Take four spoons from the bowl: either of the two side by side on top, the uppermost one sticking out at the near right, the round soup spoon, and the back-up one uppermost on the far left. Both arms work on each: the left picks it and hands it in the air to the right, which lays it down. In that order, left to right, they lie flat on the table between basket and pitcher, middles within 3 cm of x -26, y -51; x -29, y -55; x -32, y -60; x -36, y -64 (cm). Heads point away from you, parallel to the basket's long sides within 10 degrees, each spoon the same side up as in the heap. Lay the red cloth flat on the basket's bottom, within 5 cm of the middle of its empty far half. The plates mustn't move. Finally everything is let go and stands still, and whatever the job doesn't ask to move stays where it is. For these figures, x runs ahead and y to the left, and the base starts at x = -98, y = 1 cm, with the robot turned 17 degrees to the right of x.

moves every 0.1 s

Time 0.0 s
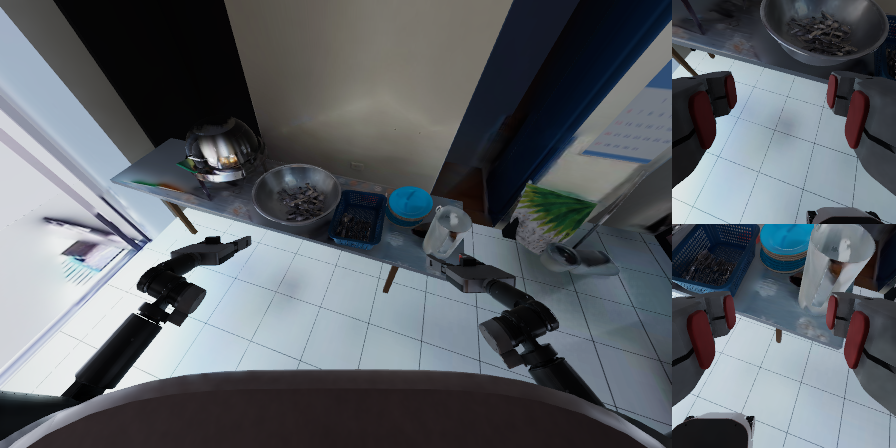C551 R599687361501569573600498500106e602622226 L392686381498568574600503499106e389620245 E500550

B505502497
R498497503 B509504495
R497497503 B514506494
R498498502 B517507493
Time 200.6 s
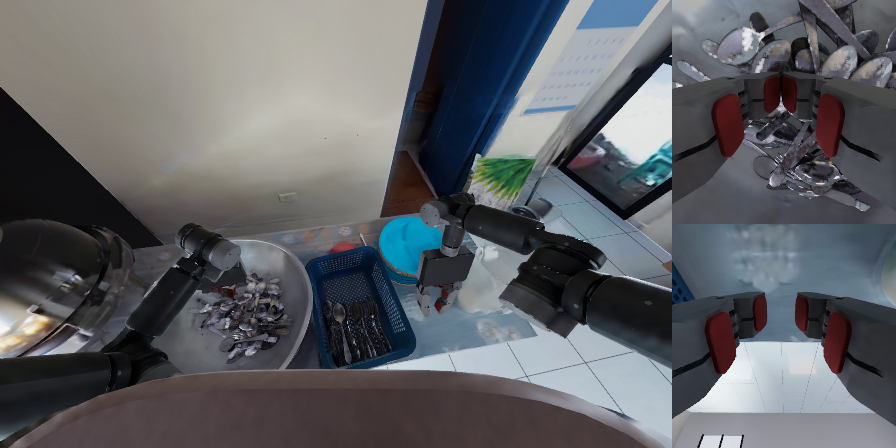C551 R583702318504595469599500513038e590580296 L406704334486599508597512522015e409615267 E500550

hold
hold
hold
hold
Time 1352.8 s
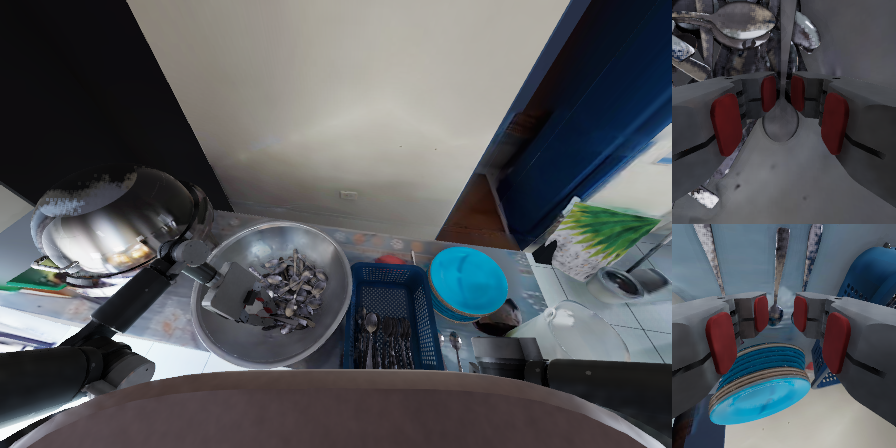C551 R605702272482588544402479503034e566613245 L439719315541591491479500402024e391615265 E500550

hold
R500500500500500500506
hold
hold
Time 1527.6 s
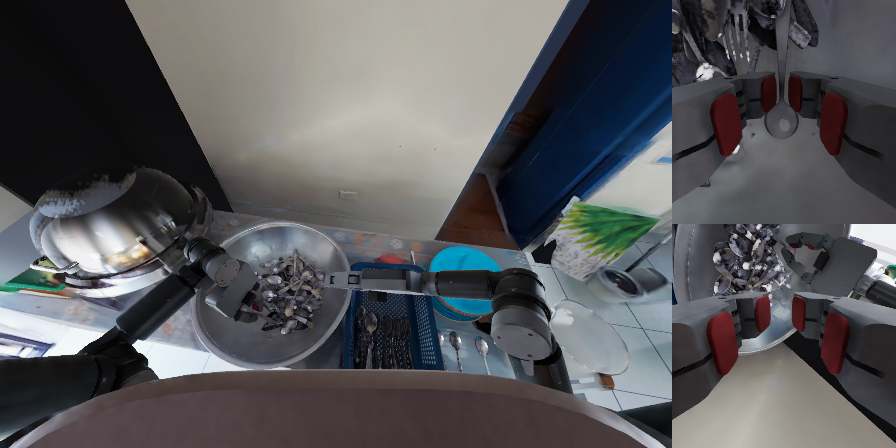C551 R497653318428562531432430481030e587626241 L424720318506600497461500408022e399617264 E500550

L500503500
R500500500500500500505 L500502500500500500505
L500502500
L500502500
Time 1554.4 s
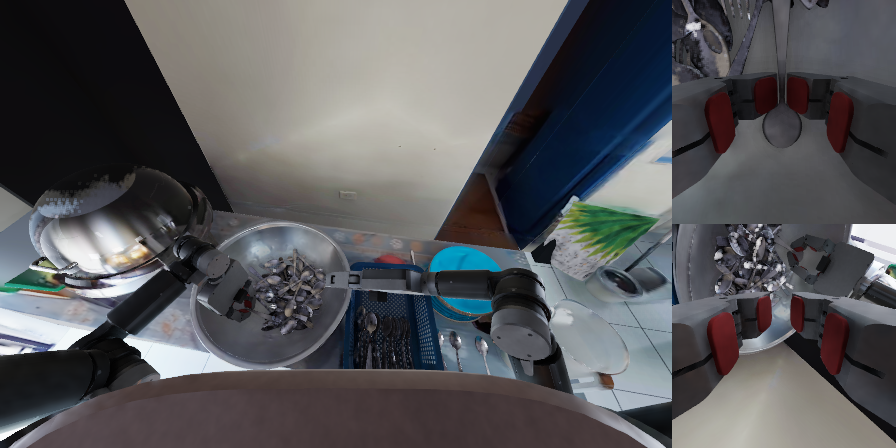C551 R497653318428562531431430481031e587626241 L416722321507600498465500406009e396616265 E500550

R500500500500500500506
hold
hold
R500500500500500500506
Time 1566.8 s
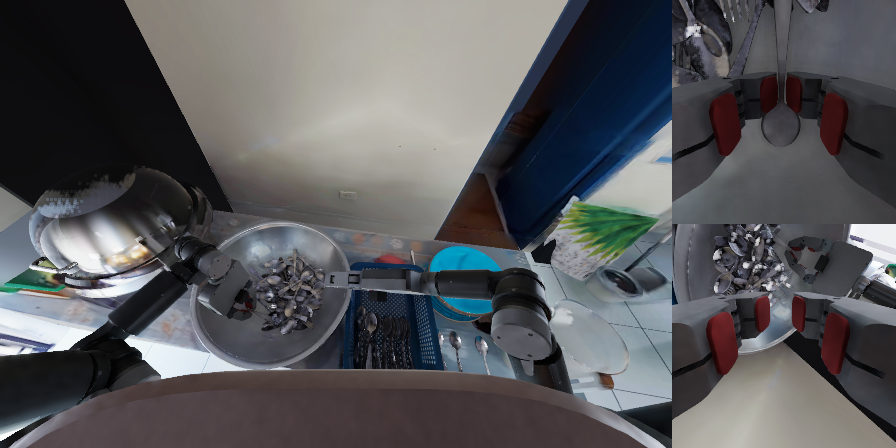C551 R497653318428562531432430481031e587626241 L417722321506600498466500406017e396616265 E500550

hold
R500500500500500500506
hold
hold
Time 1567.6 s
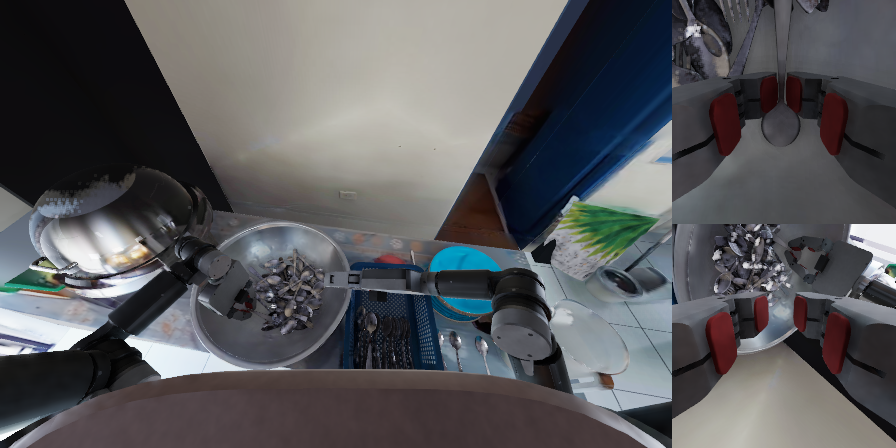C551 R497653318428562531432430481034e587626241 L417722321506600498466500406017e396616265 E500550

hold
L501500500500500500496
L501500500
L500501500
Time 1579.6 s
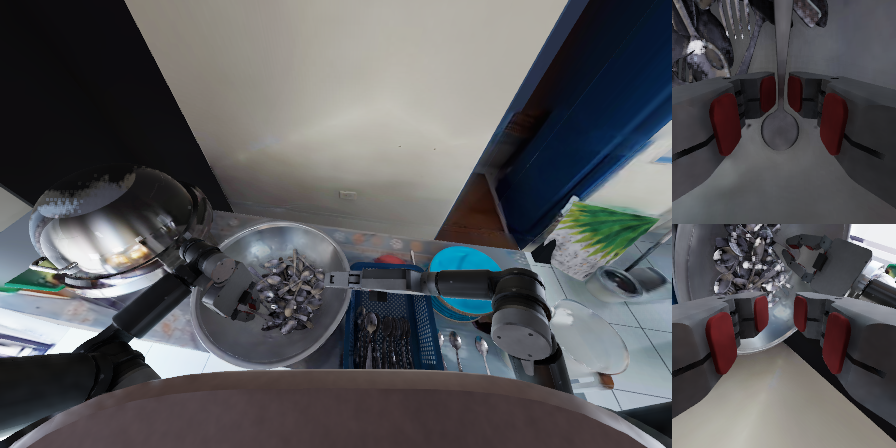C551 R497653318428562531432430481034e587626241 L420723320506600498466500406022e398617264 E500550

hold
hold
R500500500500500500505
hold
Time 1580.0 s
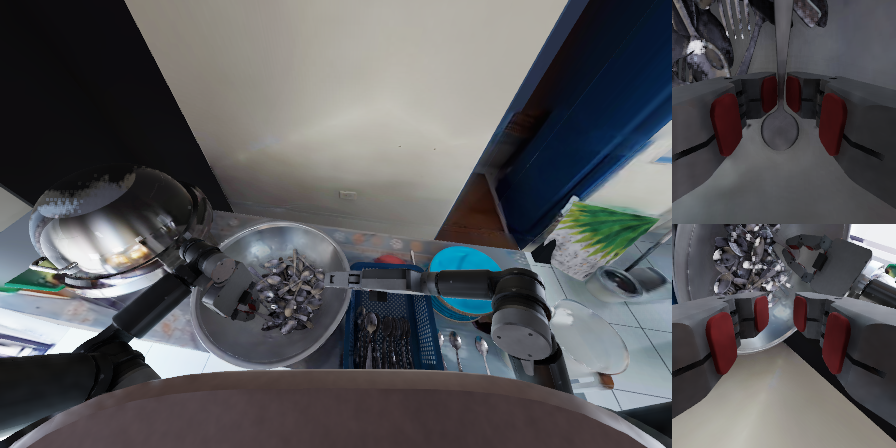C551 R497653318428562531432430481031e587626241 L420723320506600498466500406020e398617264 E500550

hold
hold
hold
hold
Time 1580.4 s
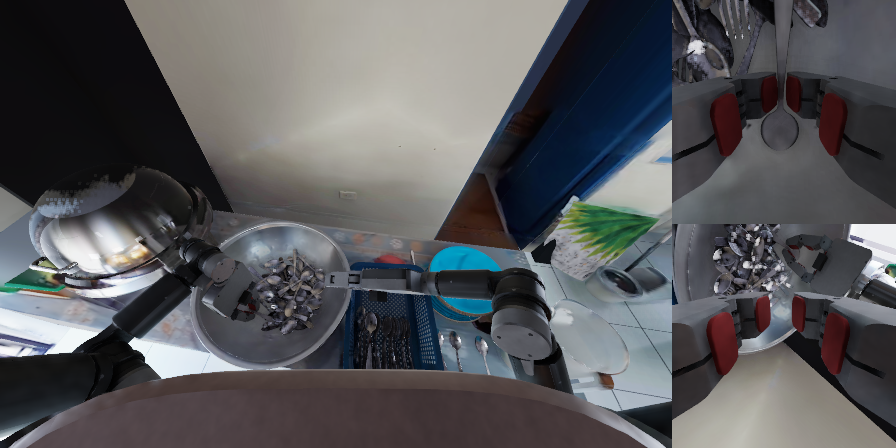C551 R497653318428562531432430481030e587626241 L420723320506600498466500406019e398617264 E500550

hold
R500500500500500500506
hold
hold
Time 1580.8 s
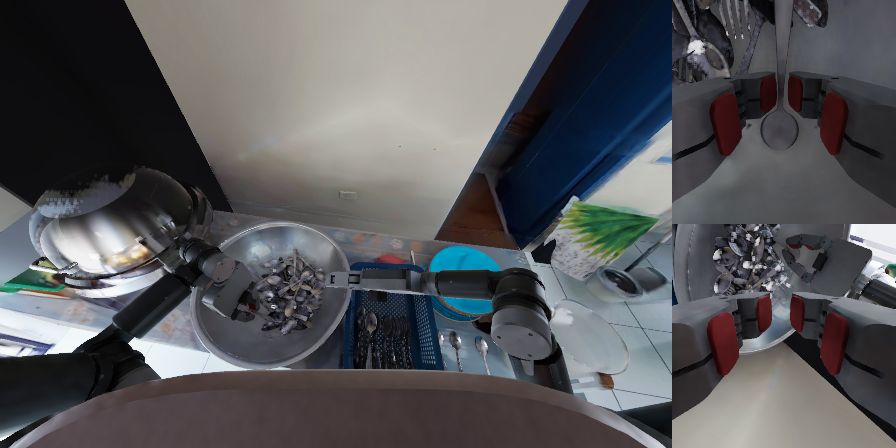C551 R497653318428562531432430481031e587626241 L420723320506600498466500406019e398617264 E500550

R500500500500500500507
hold
hold
R500500500500500500506
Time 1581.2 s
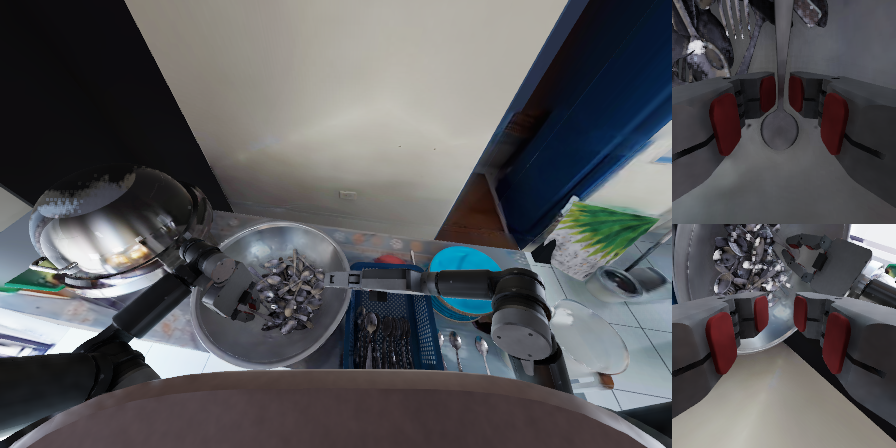C551 R497653318428562531432430481034e587626241 L420723320506600498466500406021e398617264 E500550

hold
hold
hold
hold
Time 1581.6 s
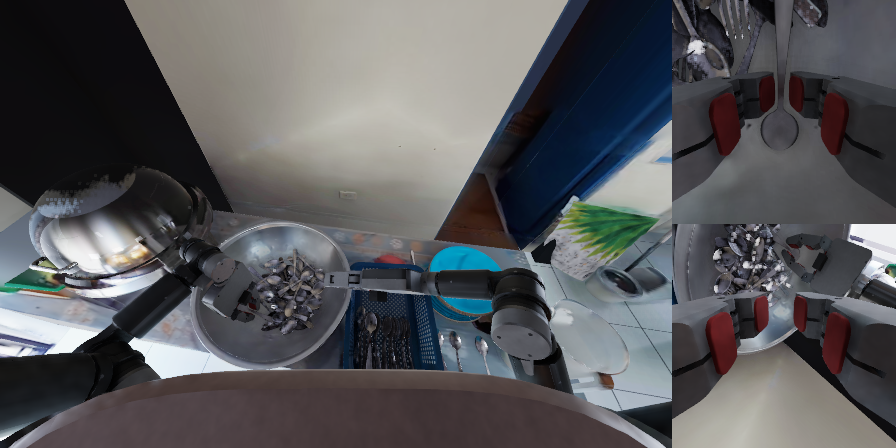C551 R497653318428562531432430481031e587626241 L420723320506600498466500406021e398617264 E500550

hold
R501500500500500500505
R501500500
hold
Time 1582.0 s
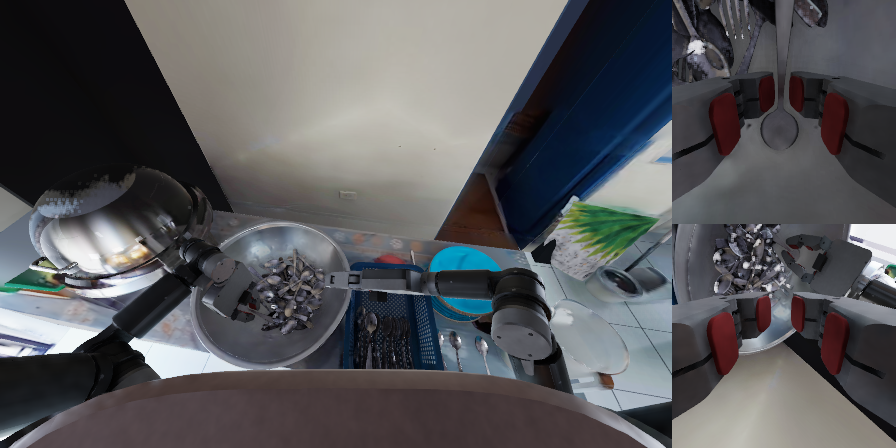C551 R497653318428562531432430481030e587626241 L420723320506600498466500406022e398617264 E500550

hold
hold
hold
L500499501
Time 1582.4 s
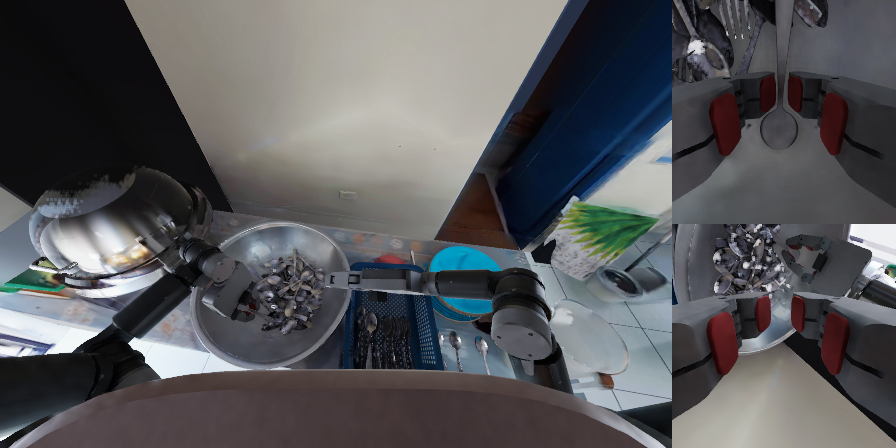C551 R497653318428562531432430481032e587626241 L420723320506600498466500406022e398617264 E500550

R500500500500500500506
L500500501500500500493
L500501500500500500494
R500501500500500500508
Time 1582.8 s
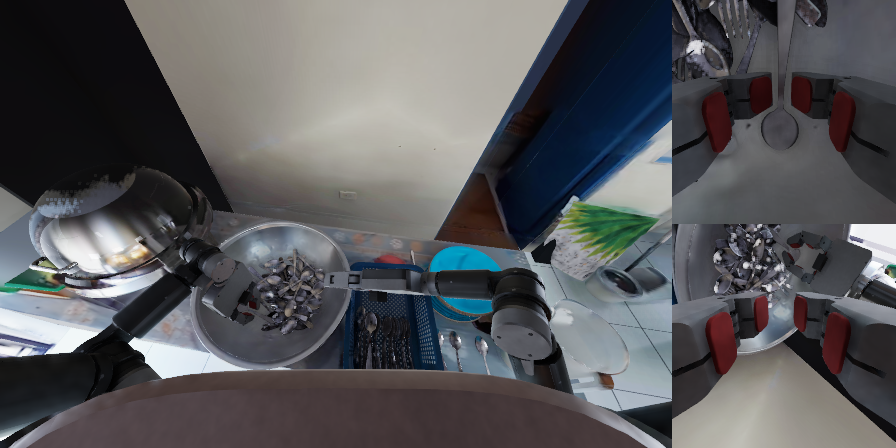C551 R497653318428562531432430481034e587626241 L420723320506600498466500406015e398617264 E500550

hold
L500501501
R500500500500500500505
L499501500500500500496
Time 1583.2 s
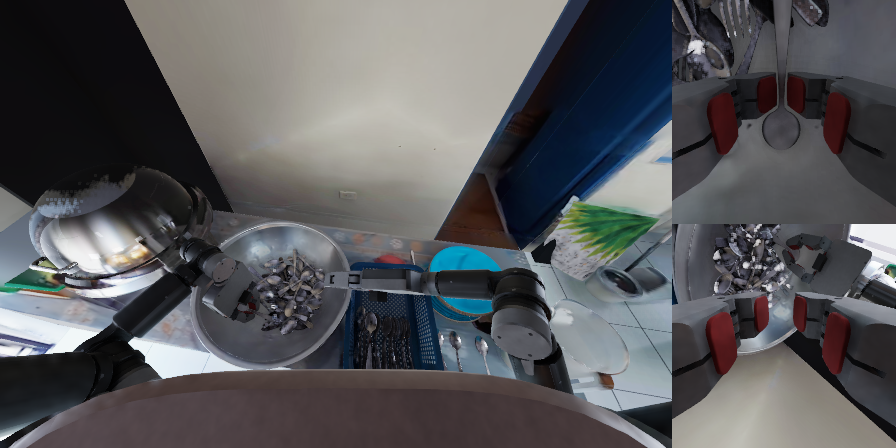C551 R497653318428562531432430481030e587626241 L420723320506600498466500406012e398617265 E500550

hold
L500500500500500500506
hold
L501499500500500500506
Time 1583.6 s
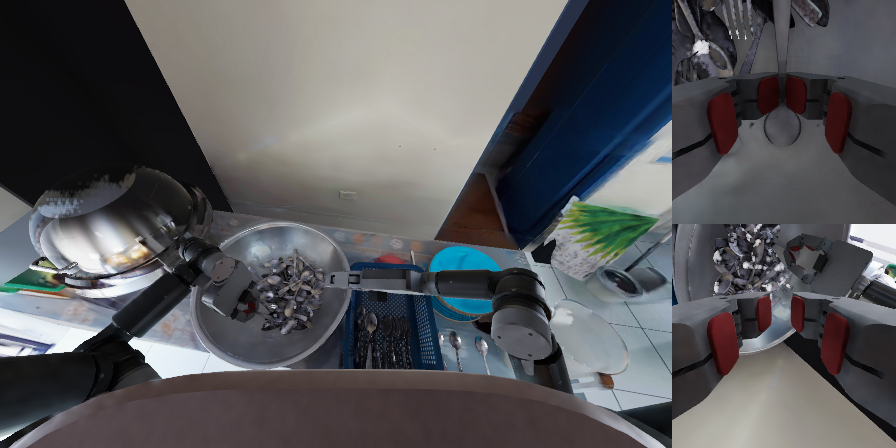C551 R497653318428562531432430481028e587626241 L420722321507600498465501406009e398617265 E500550

L501501499500499500505
L500500499500500500505
hold
L500500500500500500506
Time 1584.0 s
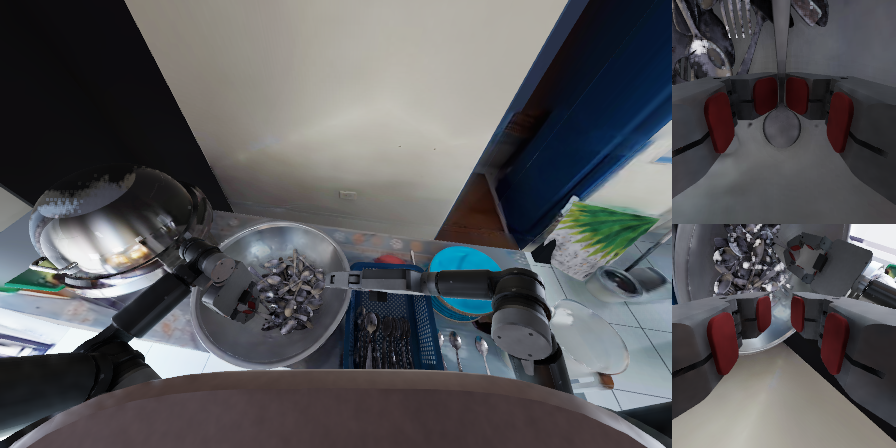C551 R497653318428562531432430481031e587626241 L420722320506600498466500406007e398617264 E500550

R500500500500500500507 L500500500500500500505
hold
hold
R500500500500500500505
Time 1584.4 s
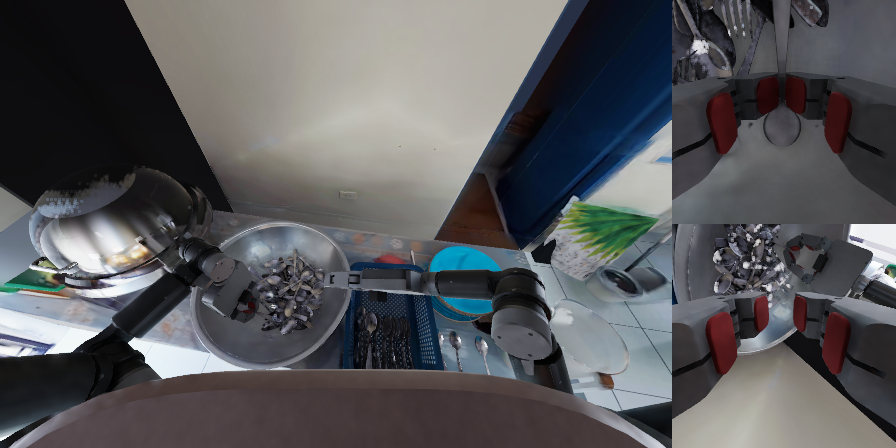C551 R497653318428562531432430481034e587626241 L420722320506600498465501406009e398617264 E500550

hold
hold
hold
hold
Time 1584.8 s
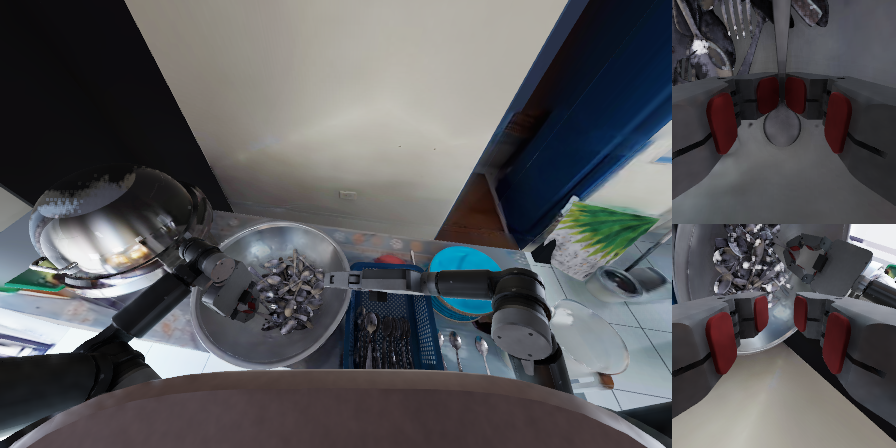C551 R497653318428562531432430481033e587626241 L420722320506600498465501406009e398617264 E500550

hold
hold
R500500500500500500506
hold
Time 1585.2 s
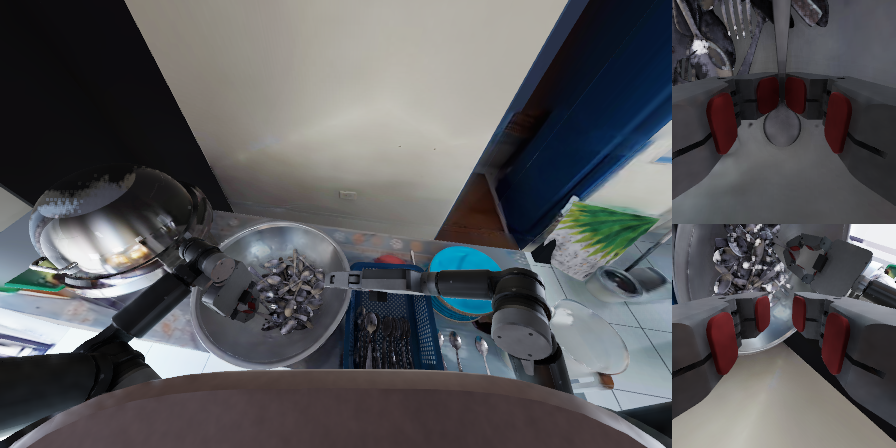C551 R497653318428562531432430481031e587626241 L420722320506600498465501406009e398617264 E500550

hold
R500500500500500500507
hold
hold
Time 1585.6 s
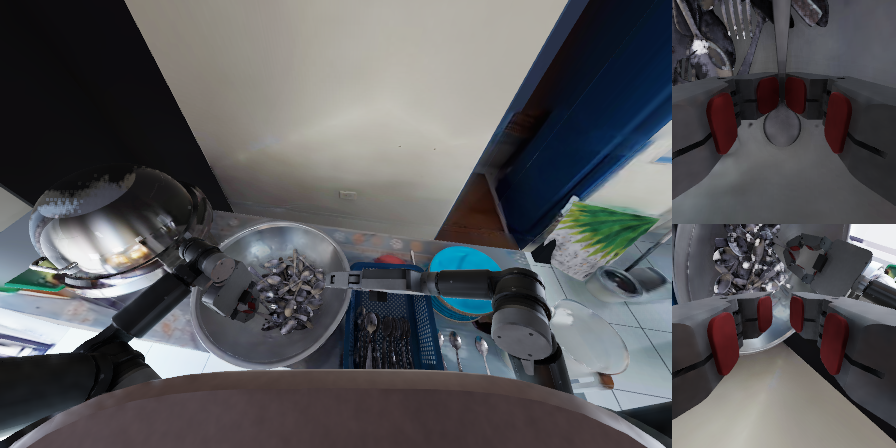C551 R497653318428562531432430481030e587626241 L420722320506600498465501406009e398617264 E500550

R500501500500500500506
hold
hold
R500500500500500500505
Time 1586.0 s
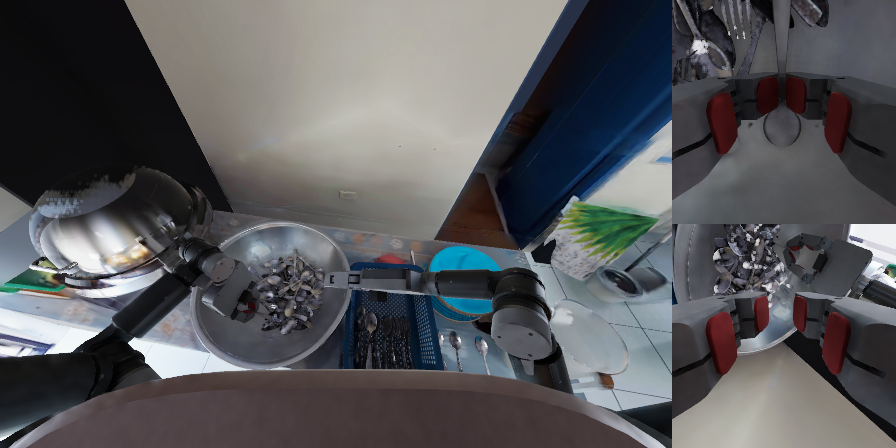C551 R497653318428562531432430481034e587626241 L420722320506600498465501406009e398617264 E500550

hold
hold
hold
hold
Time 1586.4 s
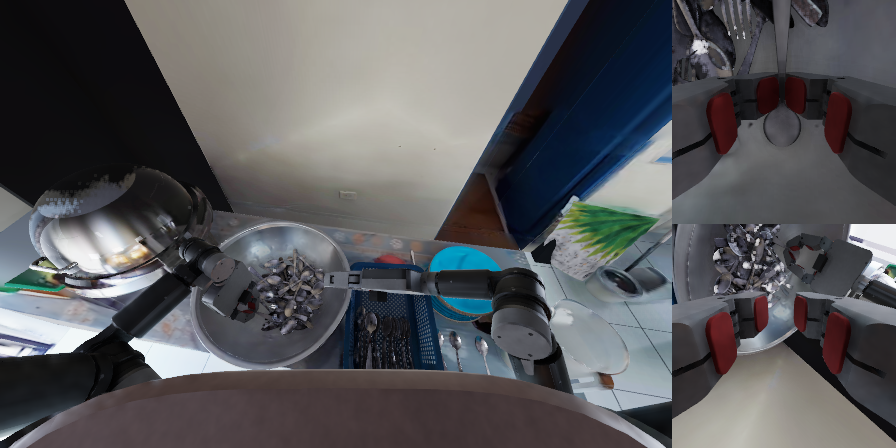C551 R497653318428562531432430481032e587626241 L420722320506600498465501406009e398617264 E500550

hold
hold
hold
hold
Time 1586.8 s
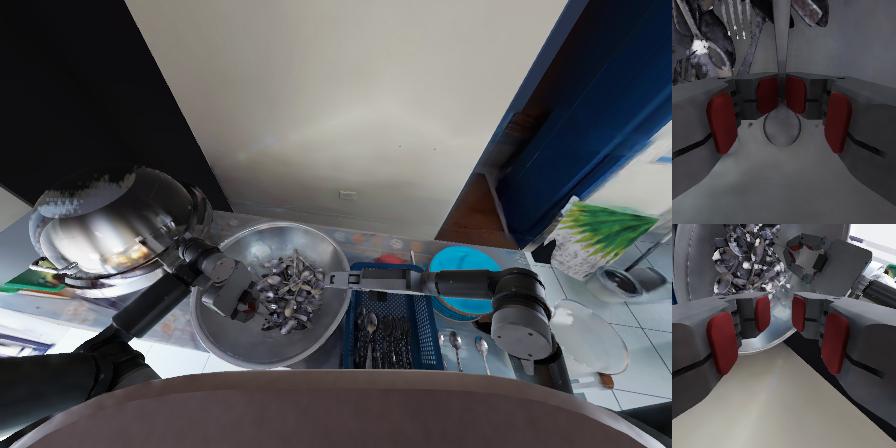C551 R497653318428562531432430481030e587626241 L420722320506600498465501406009e398617264 E500550

hold
R500500500500500500506
hold
hold
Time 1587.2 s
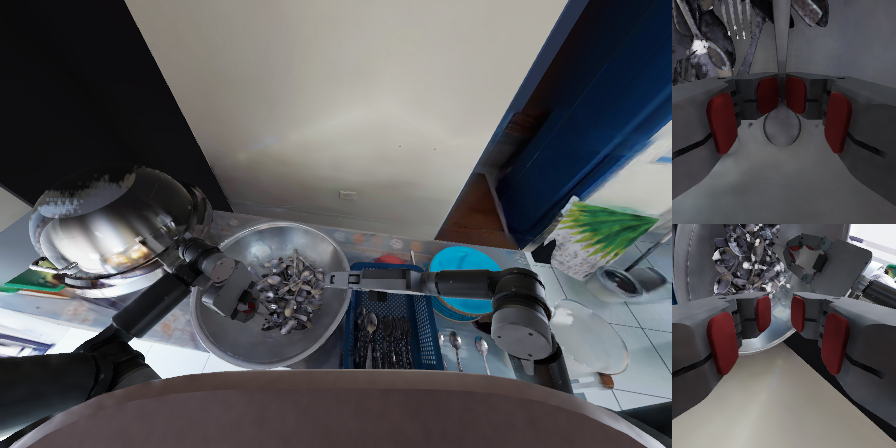C551 R497653318428562531432430481032e587626241 L420722320506600498465501406009e398617264 E500550

R500500500500500500506
hold
hold
R500500500500500500505
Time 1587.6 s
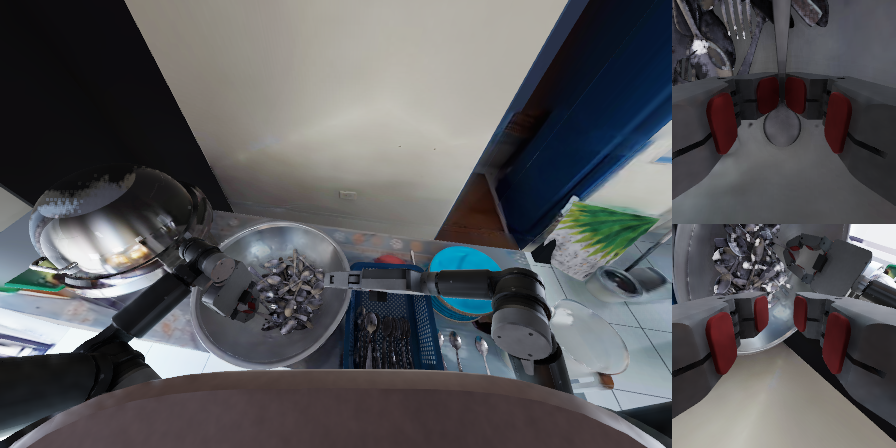C551 R497653318428562531432430481034e587626241 L420722320506600498465501406009e398617264 E500550

hold
hold
R500500500500500500505
hold
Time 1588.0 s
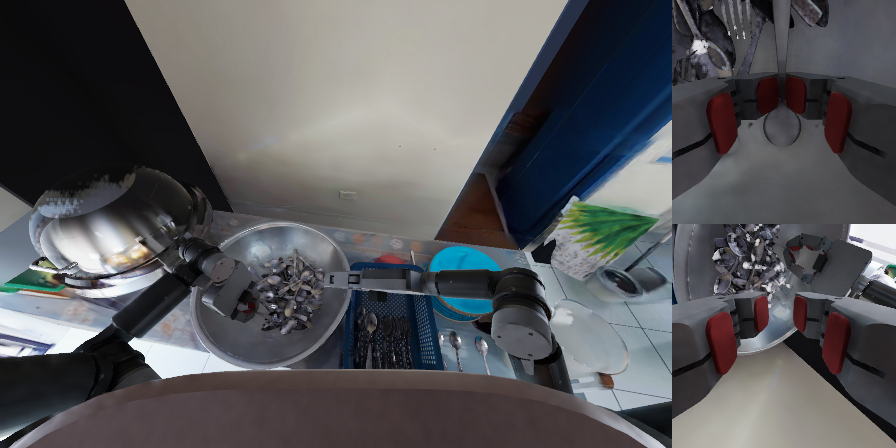C551 R497653318428562531432430481030e587626241 L420722320506600498465501406009e398617264 E500550

hold
R500500500500500500505
hold
hold
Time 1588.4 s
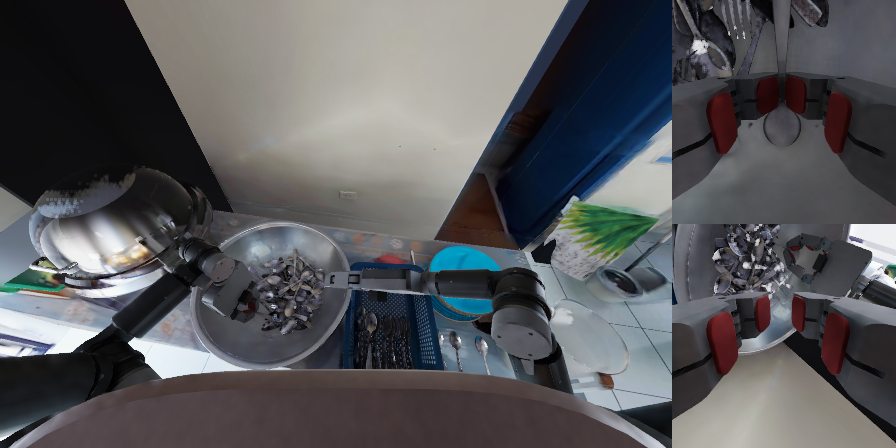C551 R497653318428562531432430481029e587626241 L420722320506600498465501406009e398617264 E500550

hold
R500500500500500500506
hold
hold
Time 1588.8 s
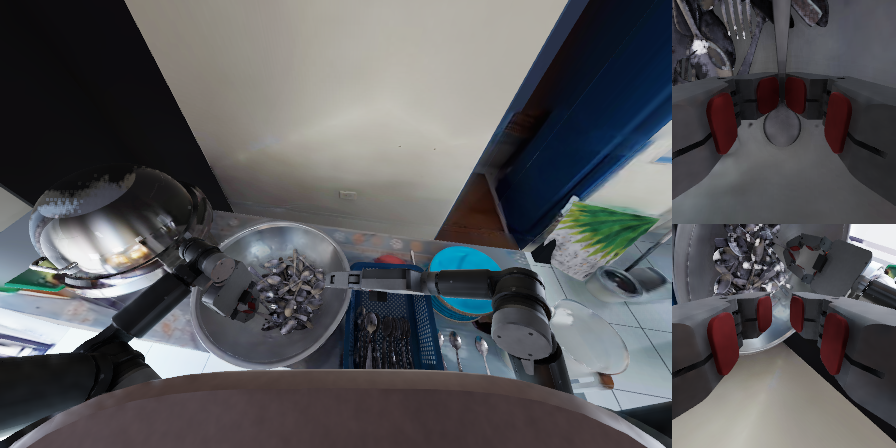C551 R497653318428562531432430481030e587626241 L420722320506600498465501406009e398617264 E500550

R500500500500500500508
hold
hold
R500500500500500500505
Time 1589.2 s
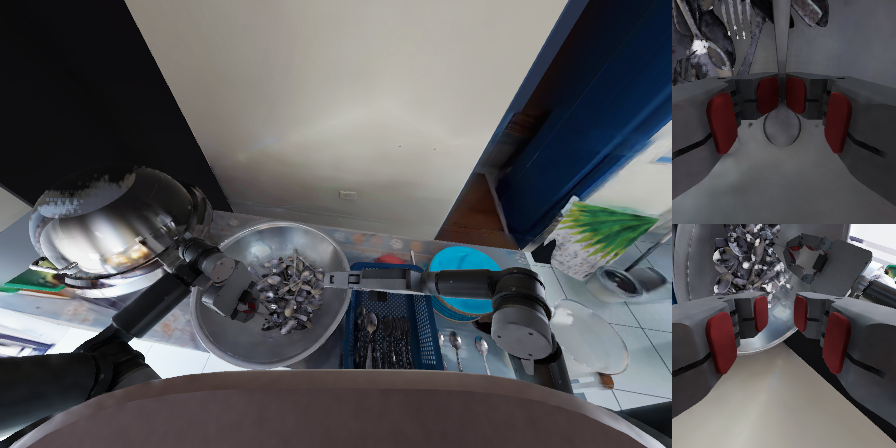C551 R497653318428562531432430481034e587626241 L420722320506600498465501406009e398617264 E500550

hold
hold
hold
hold
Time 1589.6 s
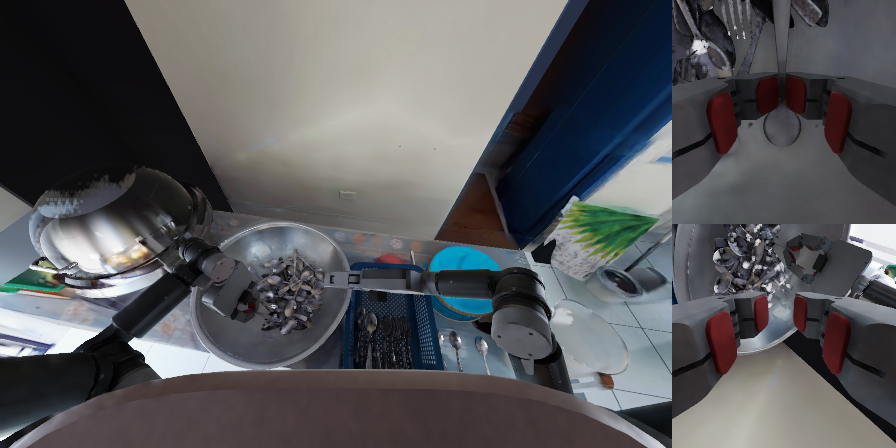C551 R497653318428562531432430481031e587626242 L420722320506600498465501406009e398617264 E500550

hold
hold
R500500500500500500505
hold
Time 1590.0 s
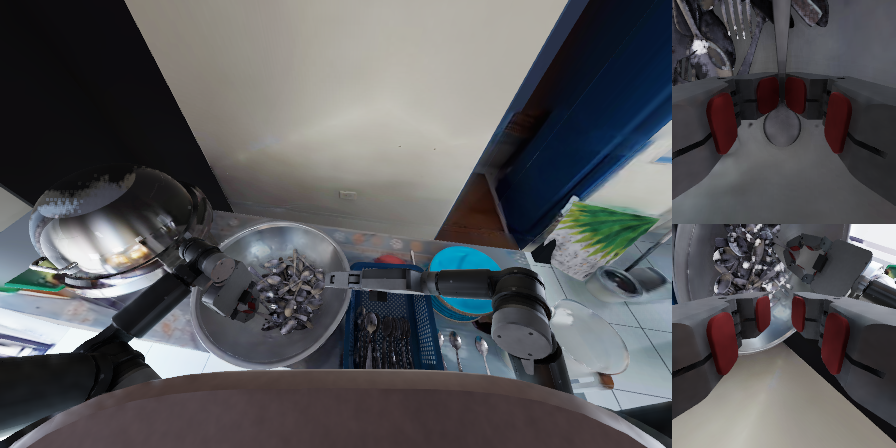C551 R497653318428562531432430481030e587626242 L420722320506600498465501406009e398617264 E500550

hold
R501501500500500500505
hold
hold
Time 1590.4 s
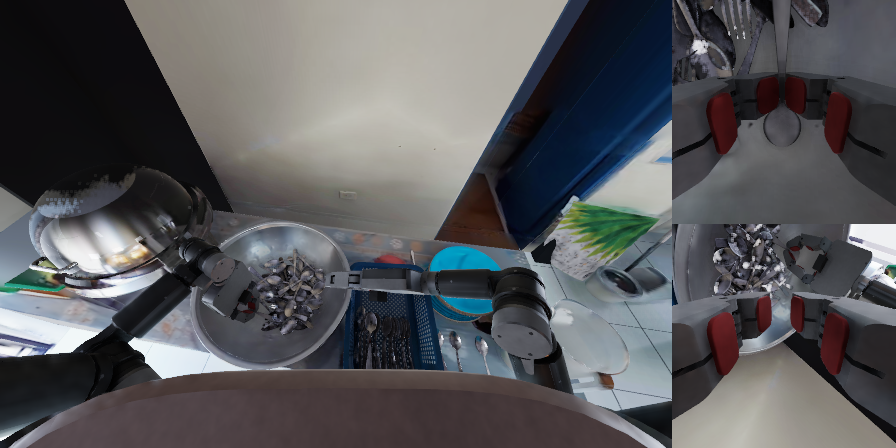C551 R497653318428562531432430481027e587626242 L420722320506600498465501406009e398617264 E500550

hold
hold
hold
hold
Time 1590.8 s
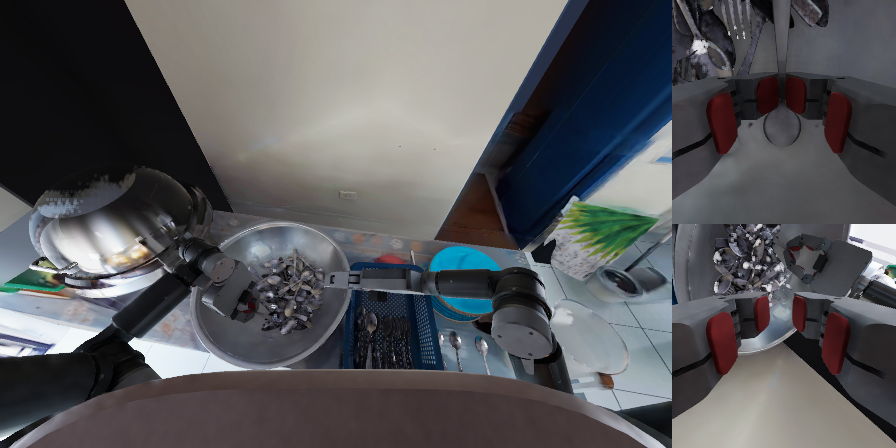C551 R497653318428562531432430481033e587626242 L420722320506600498465501406009e398617264 E500550

hold
hold
hold
R500500500500500500505
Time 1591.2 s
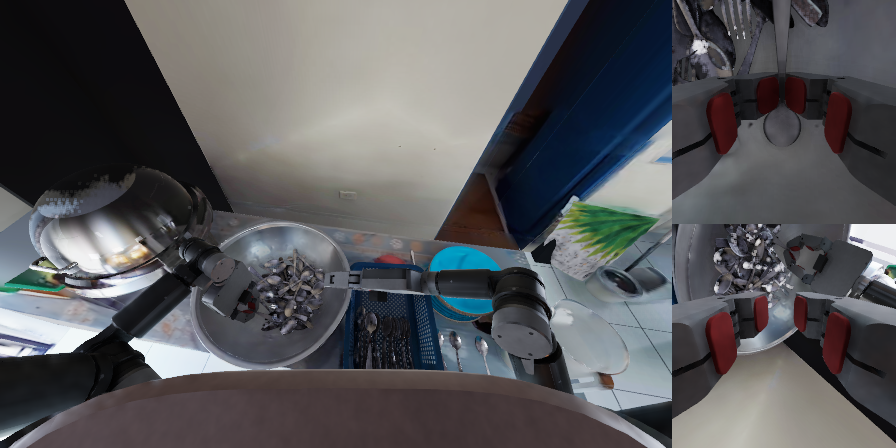C551 R497653318428562531432430481034e587626242 L420722320506600498465501406009e398617264 E500550

hold
hold
R500500500500500500506
hold
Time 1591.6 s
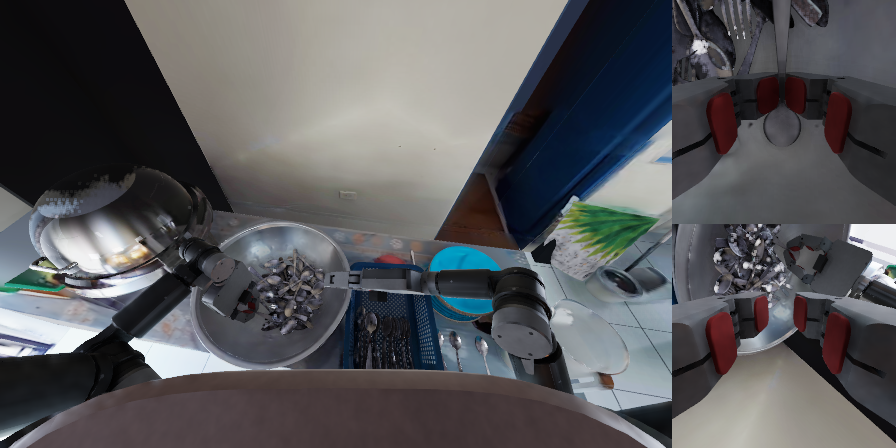C551 R497653318428562531432430481030e587626242 L420722320506600498465501406009e398617264 E500550

hold
R500500500500500500505
hold
hold
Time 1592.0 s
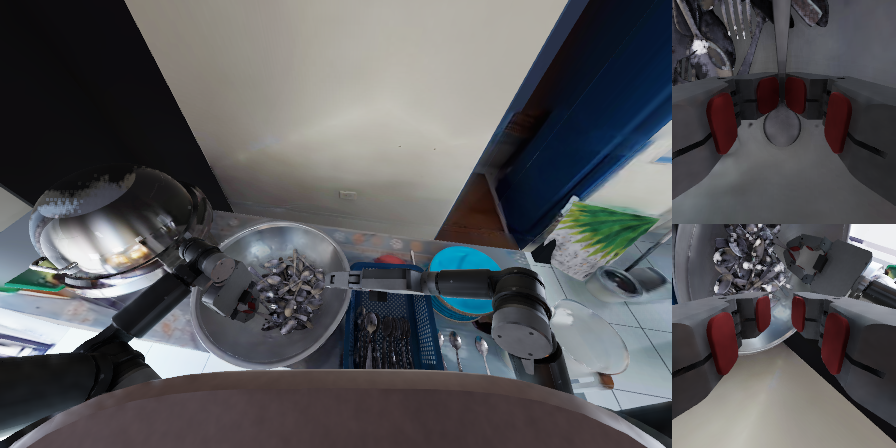C551 R497653318428562531432430481030e587626242 L420722320506600498465501406009e398617264 E500550

hold
hold
hold
hold
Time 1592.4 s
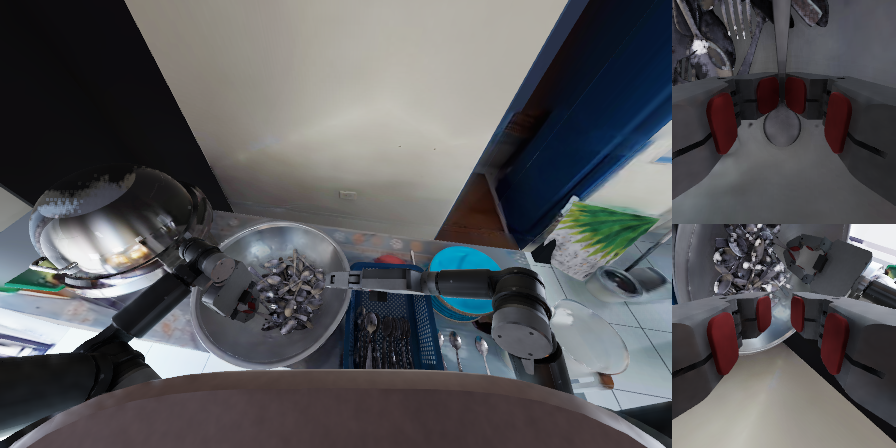C551 R497653318428562531432430481031e587626242 L420722320506600498465501406009e398617264 E500550

R500500500500501500507
hold
hold
L500500500
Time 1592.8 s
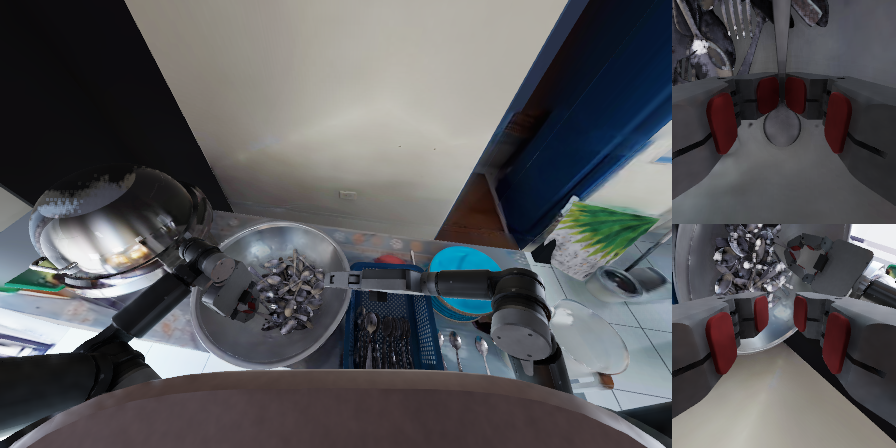C551 R497653318428562531431430481035e587626241 L420722320506600498465501406009e398617264 E500550

L499499501500500501500
L498498501500500502500
L498498501
L496498502501500502500
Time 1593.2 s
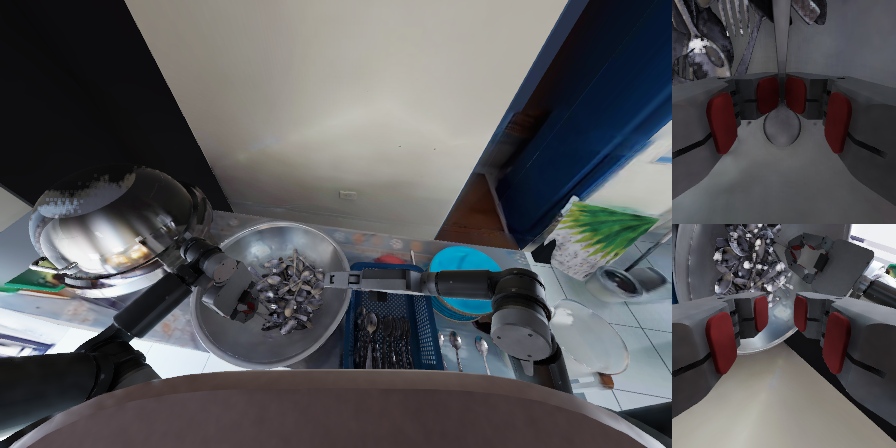C551 R497653318428562531431430481032e587626241 L419722320504600498466500406009e398617265 E500550

L494498503501500503500
L494498502501500503500
L495497502501500503500
L495498502501500503500
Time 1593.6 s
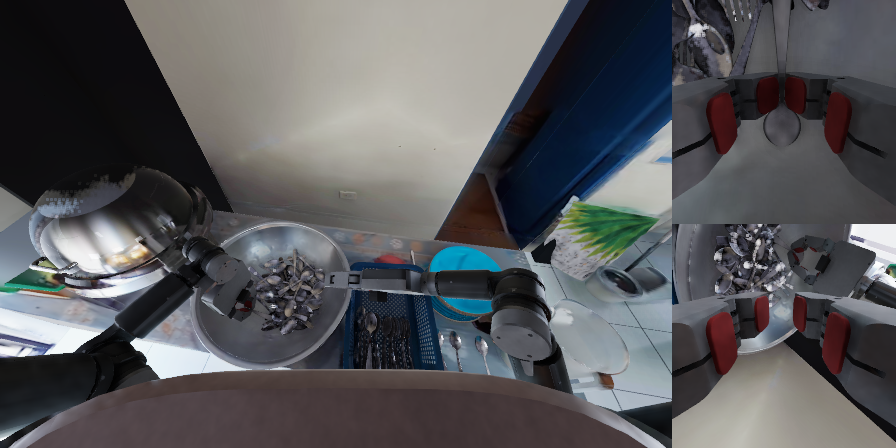C551 R497653318428562531431430481030e587626241 L416720321499600500466500406009e398617265 E500550

L495498502
R500500500500500500505 L495497502501500502500
L494497503501500503500
L497494502
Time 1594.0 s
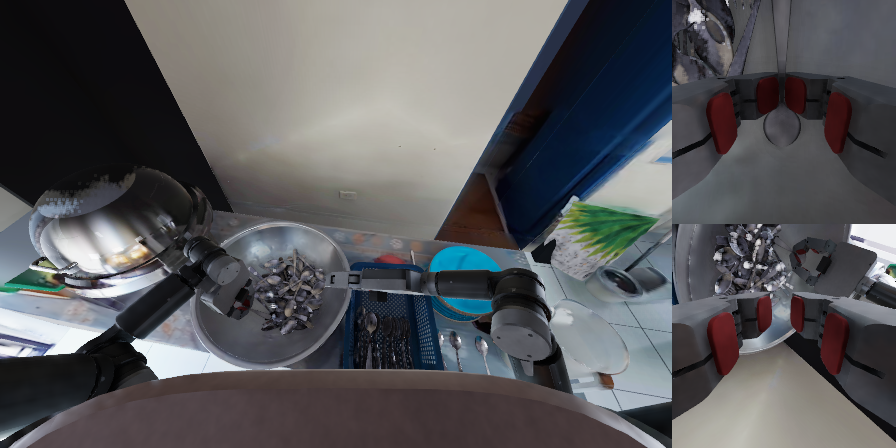C551 R497653318428562531431430481030e587626241 L414719322496600501465499406009e399617265 E500550

L500490501
L500490501
L500490502
L501489501
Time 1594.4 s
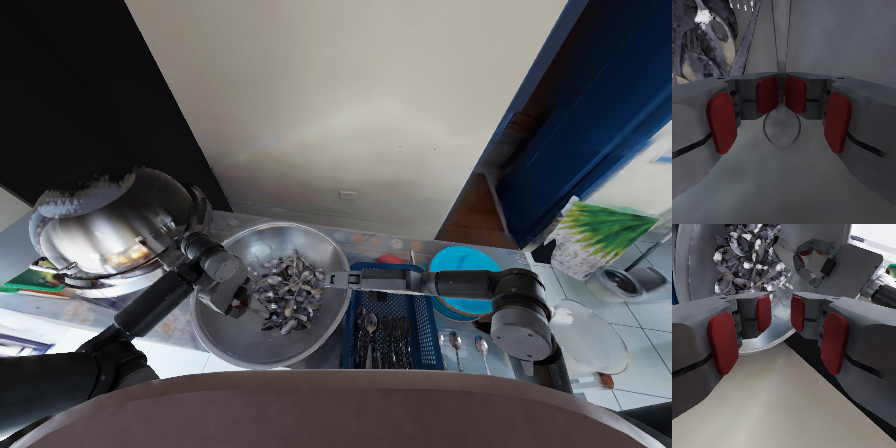C551 R497653318428562531431430481031e587626241 L414715322495600501465499406009e399617265 E500550

R500501500500500500507 L501489501
L501494501
hold
R500500500500500500507
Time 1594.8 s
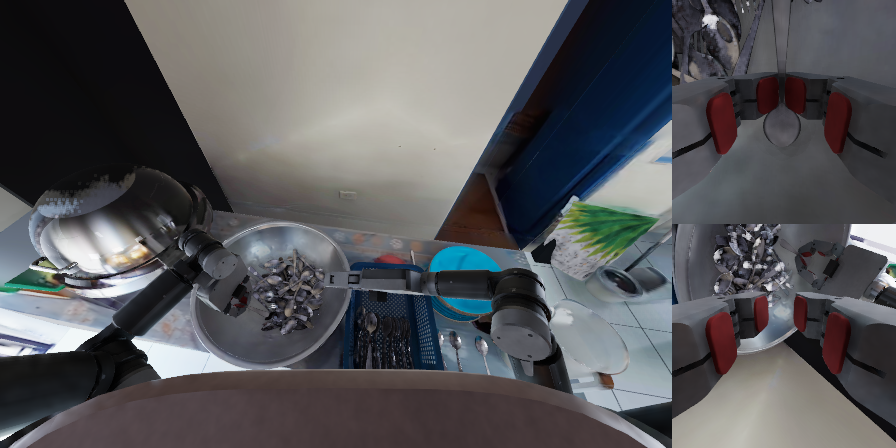C551 R497653318428562531431430481034e587626241 L414713322496600501465499406009e399617265 E500550

hold
hold
R500500500500500500505
hold
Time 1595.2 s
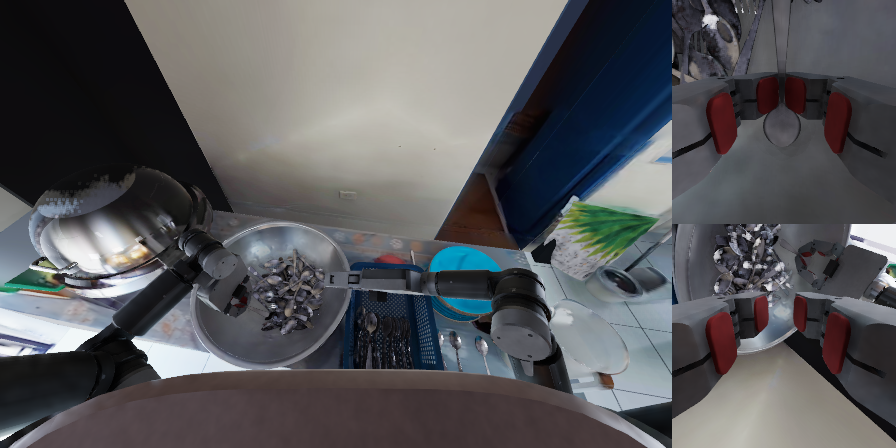C551 R497653318428562531431430481031e587626241 L414713322496600501465499406009e399617265 E500550

hold
hold
R500500500500500500505
hold
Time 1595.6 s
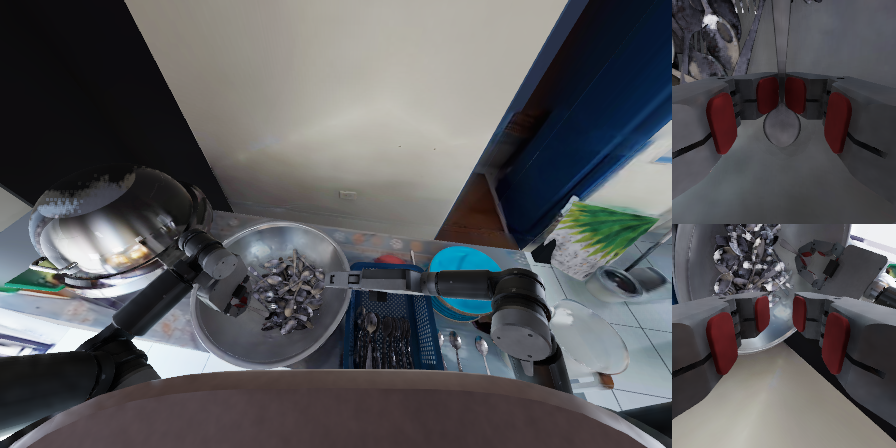C551 R497653318428562531431430481029e587626241 L414713322496600501465499406009e399617265 E500550

hold
R500500500500500500506
hold
hold
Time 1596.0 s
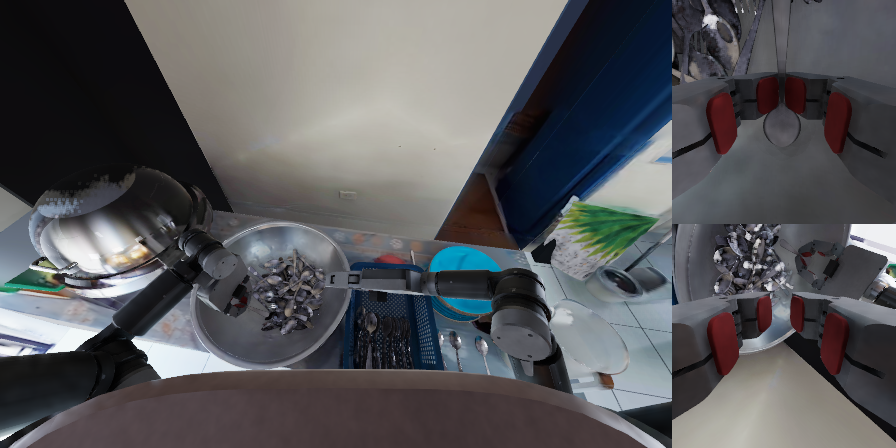C551 R497653318428562531431430481030e587626241 L414713322496600501465499406009e399617265 E500550

R500501500500500500505
hold
hold
hold
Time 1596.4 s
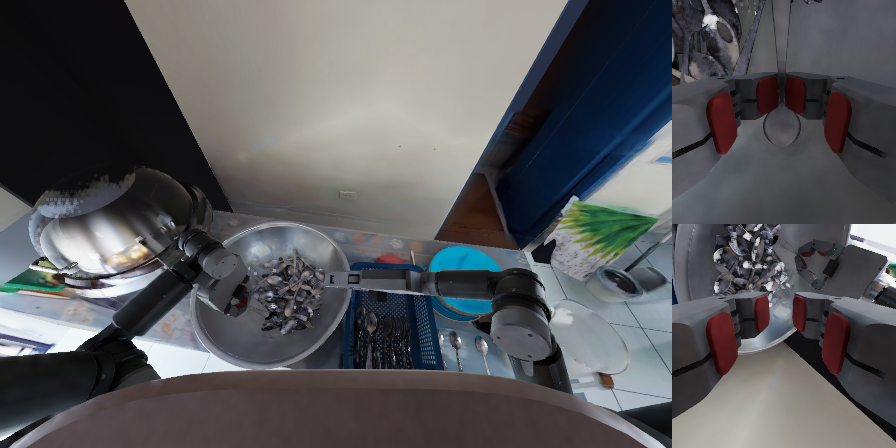C551 R497653318428562531432430481033e587626241 L414713322496600501465499406009e399617265 E500550

hold
hold
hold
R500500500500500500505
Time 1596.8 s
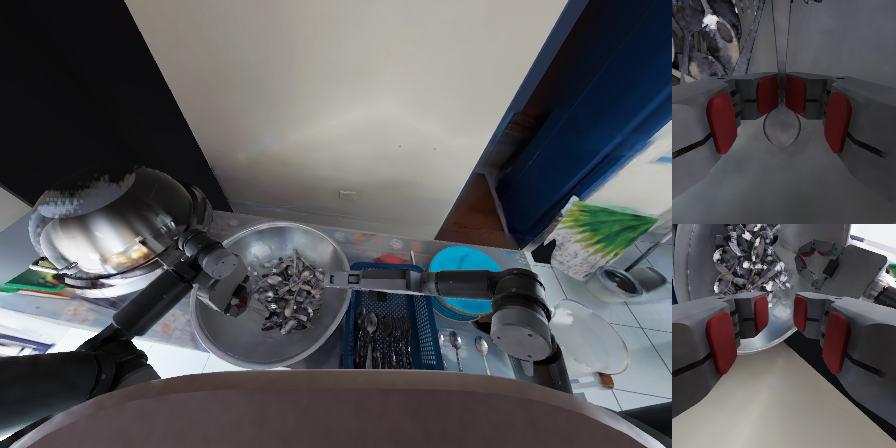C551 R497653318428562531432430481034e587626241 L414713322496600501465499406009e399617265 E500550

hold
hold
R501500500500500500507
hold
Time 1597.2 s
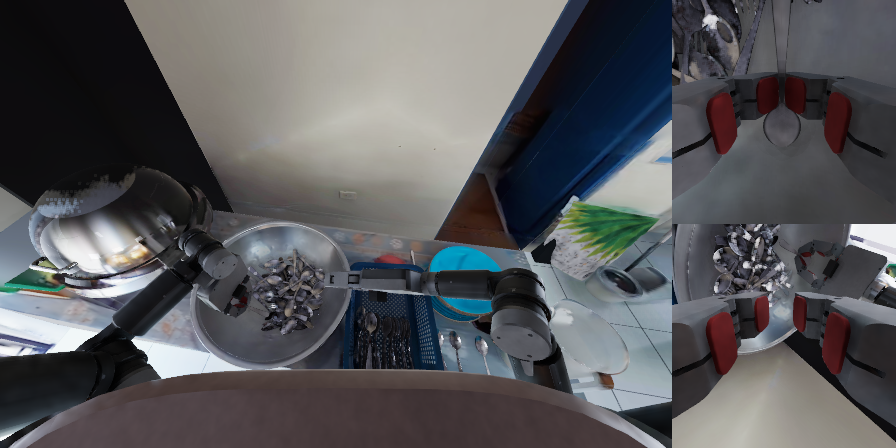C551 R497653318428562531432430481030e587626241 L414713322496600501465499406009e399617265 E500550

hold
R500500500500500500505
hold
hold
